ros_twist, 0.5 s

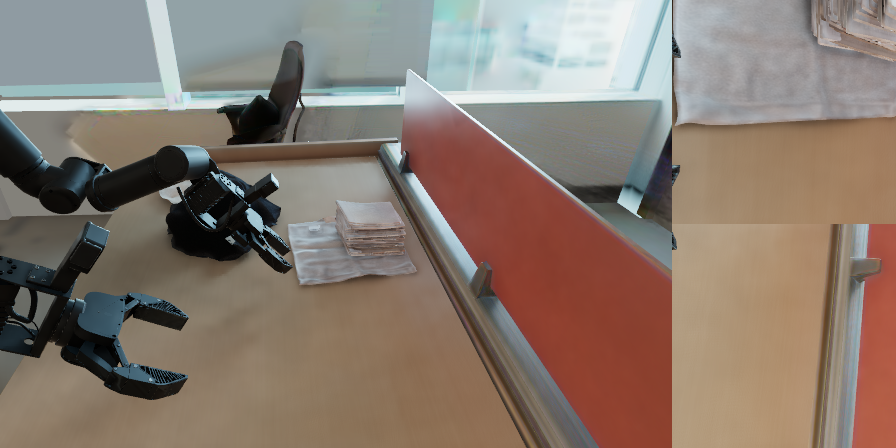R 482 -225 228, 81 12 -57, 15 -99 1, 108. L 607 207 74, 63 2 -77, 4 -100 1, 69. Camera 617 -669 687, 11 86 -51, 99 -12 0

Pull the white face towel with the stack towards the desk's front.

right_twist: {linear: {x: 0.000, y: 0.000, z: 0.000}, angular: {x: 0.00, y: 0.00, z: 0.00}}
right_gripper: {position: 0.108}
left_twist: {linear: {x: 0.024, y: -0.004, z: -0.029}, angular: {x: 0.01, y: 0.11, z: 0.04}}
left_gripper: {position: 0.069}
